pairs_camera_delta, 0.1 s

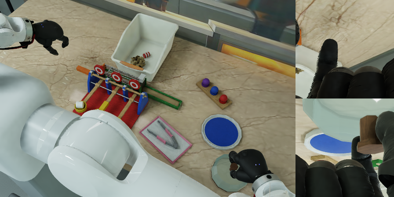R 279 228 952, -46 33 82, -28 83 -49, 18, tips -23 -128 193, -17 -159 187, -18 -125 116, -7 -126 104, 11 -118 94. L -348 -192 1134, 26 68 69, 49 -71 51, 34, tips -15 133 208, -11 169 192, -20 130 109, -8 128 98, 9 125 91. Camera 964, 0 -59 -81

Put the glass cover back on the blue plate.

R: position x=+0 y=-5 z=-8 rotation rx=+0.0 ry=+0.2 rz=+0.0 grip=-18 ring ring_x=+0 ring_y=+0 ring_z=+0 | L: position x=+0 y=+0 z=+0 rotation rx=+0.0 ry=-0.1 rz=+0.0 grip=+2 thumb thumb_x=+0 thumb_y=+0 thumb_z=+0 index index_x=+0 index_y=-1 index_z=+0
